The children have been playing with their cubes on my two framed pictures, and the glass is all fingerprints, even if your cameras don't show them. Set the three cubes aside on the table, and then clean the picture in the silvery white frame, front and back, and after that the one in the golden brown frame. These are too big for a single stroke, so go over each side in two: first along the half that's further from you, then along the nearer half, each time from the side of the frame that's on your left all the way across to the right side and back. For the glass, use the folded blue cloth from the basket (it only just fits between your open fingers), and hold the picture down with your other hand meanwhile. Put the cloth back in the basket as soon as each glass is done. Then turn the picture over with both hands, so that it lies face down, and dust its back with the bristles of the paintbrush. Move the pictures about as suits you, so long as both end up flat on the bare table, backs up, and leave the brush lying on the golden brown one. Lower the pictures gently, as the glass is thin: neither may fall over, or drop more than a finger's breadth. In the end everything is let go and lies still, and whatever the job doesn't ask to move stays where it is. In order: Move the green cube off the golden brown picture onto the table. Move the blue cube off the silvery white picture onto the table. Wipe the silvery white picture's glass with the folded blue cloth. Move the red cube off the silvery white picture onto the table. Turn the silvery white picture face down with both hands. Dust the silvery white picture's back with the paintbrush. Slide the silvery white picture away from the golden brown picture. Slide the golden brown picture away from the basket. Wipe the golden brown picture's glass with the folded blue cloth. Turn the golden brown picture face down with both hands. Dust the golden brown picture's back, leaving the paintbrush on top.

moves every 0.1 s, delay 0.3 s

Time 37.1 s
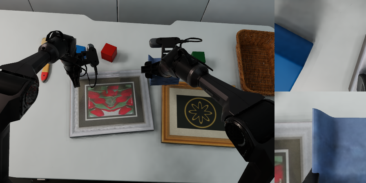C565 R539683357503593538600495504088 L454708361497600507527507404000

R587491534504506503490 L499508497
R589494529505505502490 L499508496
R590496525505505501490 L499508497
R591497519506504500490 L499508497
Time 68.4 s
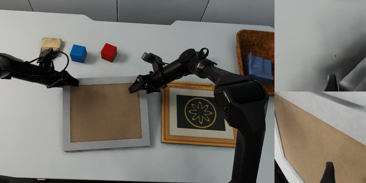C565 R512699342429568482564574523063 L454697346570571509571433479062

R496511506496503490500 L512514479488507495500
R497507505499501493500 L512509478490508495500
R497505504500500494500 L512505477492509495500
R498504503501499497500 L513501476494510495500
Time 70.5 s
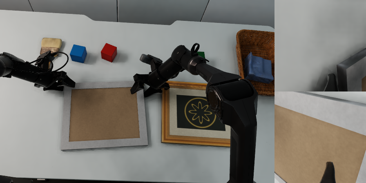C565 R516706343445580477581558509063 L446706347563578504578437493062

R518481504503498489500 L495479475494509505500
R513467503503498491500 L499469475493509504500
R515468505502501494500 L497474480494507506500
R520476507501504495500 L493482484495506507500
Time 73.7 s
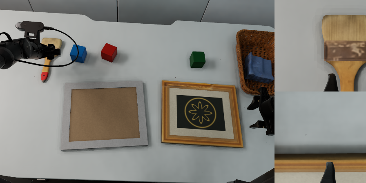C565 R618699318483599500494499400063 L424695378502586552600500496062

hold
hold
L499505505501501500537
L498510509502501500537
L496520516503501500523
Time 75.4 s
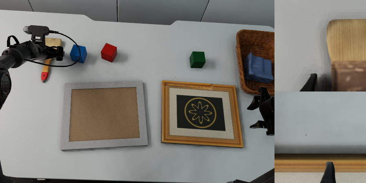C565 R618699318483599500495499400063 L423711387503585553600500495099

L500499505
L500499504
L500499503
hold
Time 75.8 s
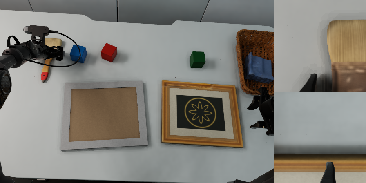C565 R618699318483599500495499400063 L423711388502584554600500495099

hold
hold
hold
L500500500500500500460
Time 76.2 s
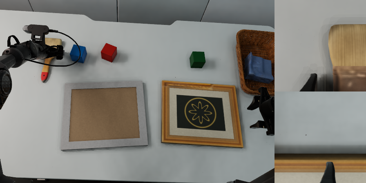C565 R618699318483599500495499400063 L422710389502584555600500496099

L501500500500500500460
L501500500500500500460
L501500499500500500460
L500500499500500500460
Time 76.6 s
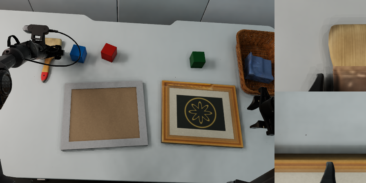C565 R618699318483599500495499400063 L422710389502584555600500496080

L500500500500500500460
L500493499
L500485499
L502467495499502501490
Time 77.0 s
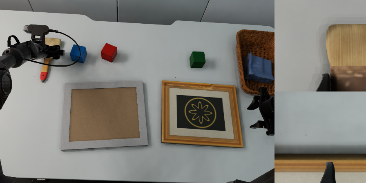C565 R618699318483599500495499400063 L422710389502584555600500496074

L505450491498504501490
L512445473493512505490
L519450457488519509490
L526468435482529513490
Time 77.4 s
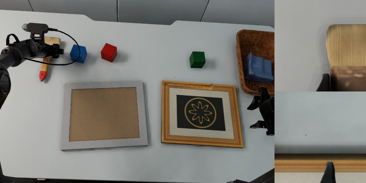C565 R618699318483599500495499400063 L423704388502584554600501494074

L530482420479536515490
L529495411477541514490
L527502409477542513490
L522507415479540510490
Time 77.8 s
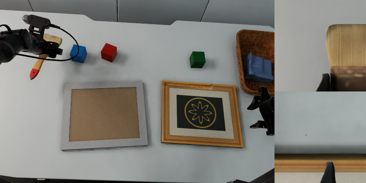C565 R618699318483599500495499400063 L428690376504590544596509473074

L518510420481538508490
L512511433484531505490
L508510443487526504490
L504507459491517502490
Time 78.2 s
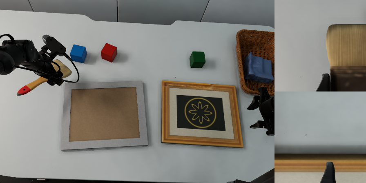C565 R618699318483599500495499400063 L437691349506598519573509432074

L502505470493512502490
L501501482496507501490
L500499488497504500490
L500498491497502500490
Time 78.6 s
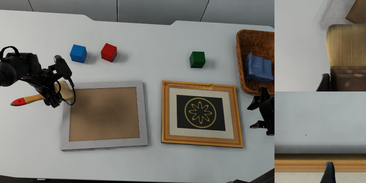C565 R618699318483599500495499400063 L439694334506600506553502415074

L500498492
L500498492
L500498492
L500499494
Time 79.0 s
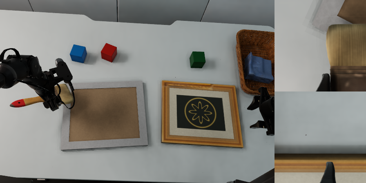C565 R618699318483599500495499400063 L439695332505600505550502413074

L500499495
L500500497
hold
hold
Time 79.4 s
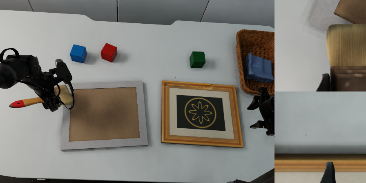C565 R618699318483599500495499400063 L439694331505600503549500413074

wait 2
L500506500
L500512500
L500517501
L500520502
L500519503
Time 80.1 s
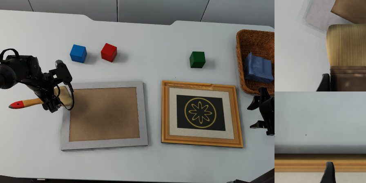C565 R618699318483599500495499400063 L439694330505600502549499413074

L501517503
L513513504
L525511505
L545508506
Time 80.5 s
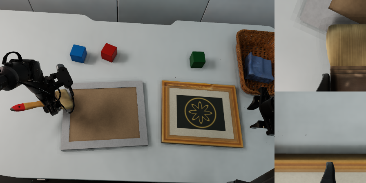C565 R618699318483599500495499400063 L439699329504600501548499412074

L559508508
L567507508
L569506508
L568505508
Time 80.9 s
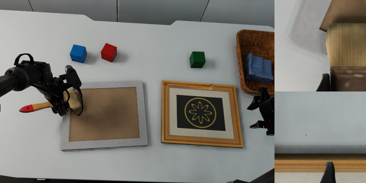C565 R618699318483599500495499400063 L448701330505600502547499412074

L567505506
L567504506499498500490
L567504506
L566504505
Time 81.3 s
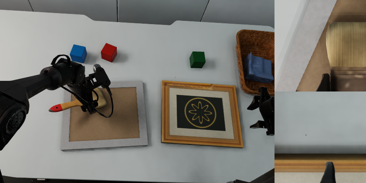C565 R618699318483599500495499400063 L471702332505600503547500412074

L564504505
L549504504
L536504503
L506504502
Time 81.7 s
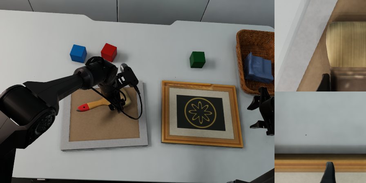C565 R618699318483599500495499400063 L496702334506600503547500412074

L484503501
L459504499
L441505499
L432506501
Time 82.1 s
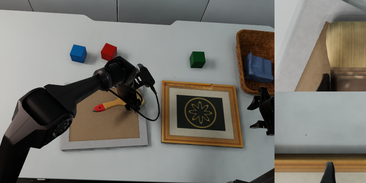C565 R618699318483599500495499400063 L504702334505600502547500412074

L431505501
L433505499
L434504499
L434503499
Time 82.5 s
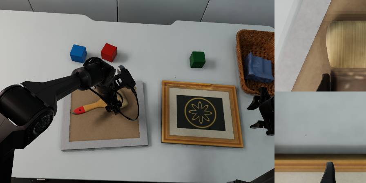C565 R618699318483599500495499400063 L485703332503600501547499412074

L435503500
L436502500
L437502500503499499490
L451502501503499499490
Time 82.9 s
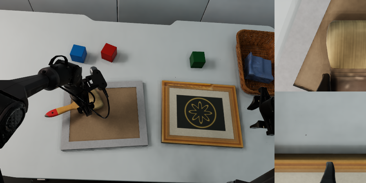C565 R618699318483599500495499400063 L462704330504600500547498412074

L464502502
L482493504
L492485504
L498474501
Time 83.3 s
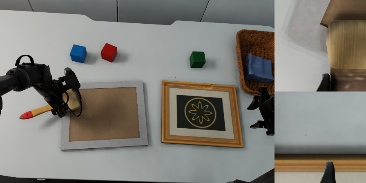C565 R618699318483599500495499400063 L441704329504600500548498412074

L500467498500499500490
L501474483499499502490
L501485470498498505490
L502497452496499508490
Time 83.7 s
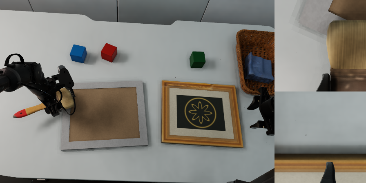C565 R618699318483599500495499400063 L440699329505600502547499412074

L502504439494499509490
L502505441495498509490
L501504449496498508490
L501503466498498506490
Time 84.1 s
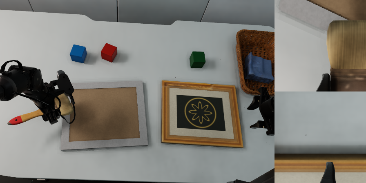C565 R618699318483599500495499400063 L440694317500600499547499412074

L501502479499498504490
L501501490
L500500497
hold
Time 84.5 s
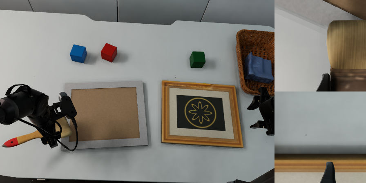C565 R618699318483599500495499400063 L441695301491599494547499412074

hold
hold
L498506499499499504490
L496511498496499507490
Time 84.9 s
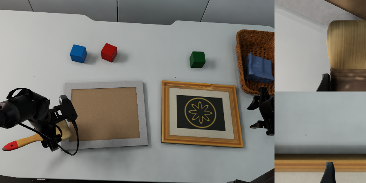C565 R618699318483599500495499400063 L441695299490599494548499412074

L496518498496499506490
L498521500497500504490
L500520503
L502518504
L513514503
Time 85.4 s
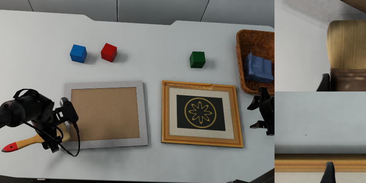C565 R618699318483599500495499400063 L440698298484598490549499413074

L524510503
L545508505
L560507507
L569505507500498498490
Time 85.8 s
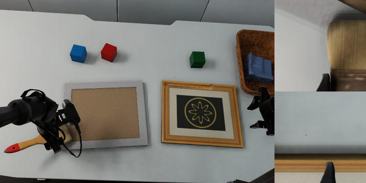C565 R618699318483599500495499400063 L441702298483598490548499412074

L570504505499497499490
L569503503499497499490
L569503503499497500490
L569503502499497500490
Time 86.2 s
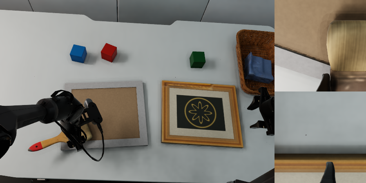C565 R618699318483599500495499400063 L460703301483598492546501411074

L569503503498497500490
L567503502498497500490
L565503502498497500490
L551503500498498500490
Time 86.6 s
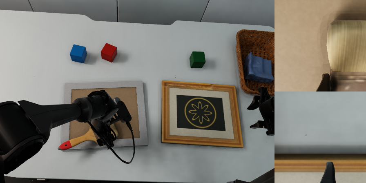C565 R618699318483599500495499400063 L483704303484598493546501411074

L537503499
L508502498498498501490
L486501497498498502490
L462502496497498503490
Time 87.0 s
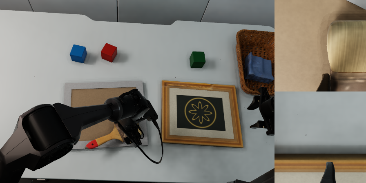C565 R618699318483599500495499400063 L502704304484598493547501412074

L445502495497498503490
L436502498498499503490
L435502499498500503490
L435501500499501502490
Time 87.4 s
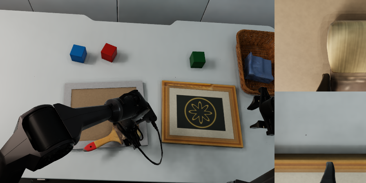C565 R618699318483599500495499400063 L494704302480597489548500413074

L436501500499501502490
L435501500499501502490
L436501500499501502490
L437501500499501502490
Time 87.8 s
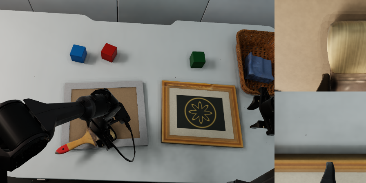C565 R618699318483599500495499400063 L475704300476596486550499413074

L438501500500502503490
L452501501
L465501502500502501490
L482493503
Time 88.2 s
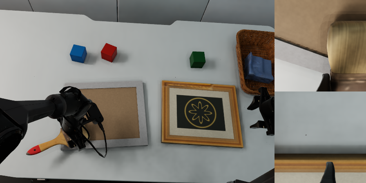C565 R618699318483599500495499400063 L453703299473595483550499413074

L492485502
L501475510501499498490
L505469516501497497490
L513471541504492493490
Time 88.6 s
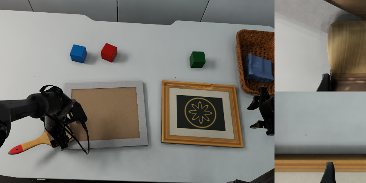C565 R618699318483599500495499400063 L442701299472595484549500413074

L520474560506488489490
L521480577509486486490
L518487585509485485490
L511492589510485485490
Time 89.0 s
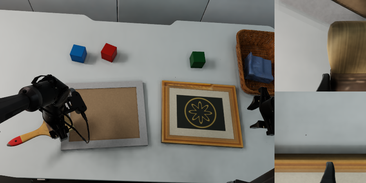C565 R618699318483599500495499400063 L444693308476596486553501415074

L505495591510485484490
L496498591511486485490
L490500591513486485490
L481502590514487485490
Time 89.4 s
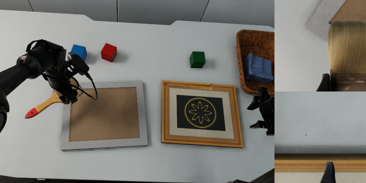C565 R618699318483599500495499400063 L449688336493600496566502425074

L474504589515487486490
L466508584516488487490
L461511579517488488490
L463517565515490490490
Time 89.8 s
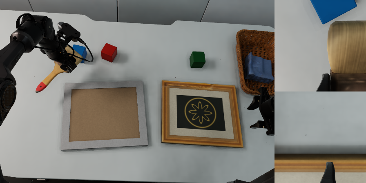C565 R618699318483599500495499400063 L443689369509599512579500438074

L467520555514491492490
L479530536510494495490
L489537523508497497490
L497534514506499498490
